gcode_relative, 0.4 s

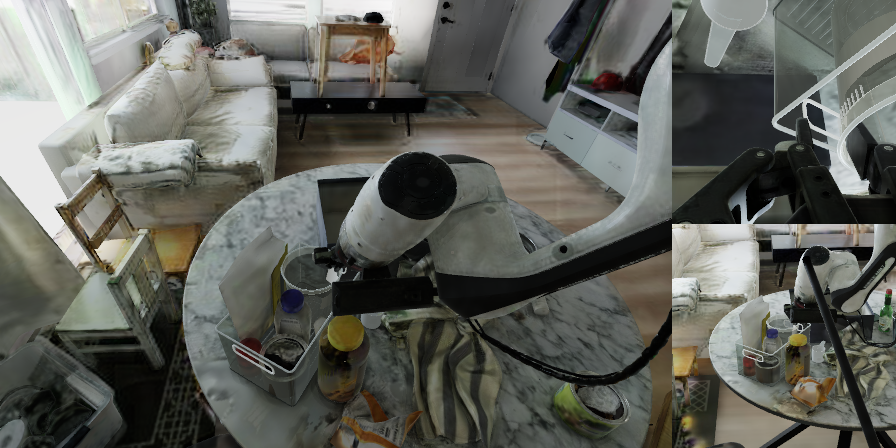R 675 119 140, 47 -24 -85, 51 86 4, 30. Camera 370 431 585, 58 -53 -62, -65 -76 5

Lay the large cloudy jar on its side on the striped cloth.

G91 G1 X-0.3 Y0.3 Z0.8 A-0.1 B-0.1 C-0.4 S0.2
